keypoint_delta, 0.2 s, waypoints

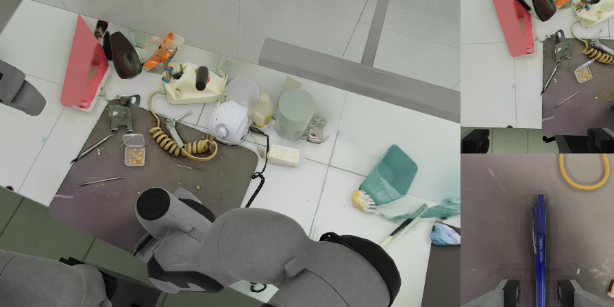R -152 1076 193, 0 100 -2, 67 1 74, 30. L -463 768 409, 1 100 4, 93 0 -36, 78. Camera 1105, 0 93 36, 100 0 0

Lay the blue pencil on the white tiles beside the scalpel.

R494512506502500507496499501 L500500500504500498496500502
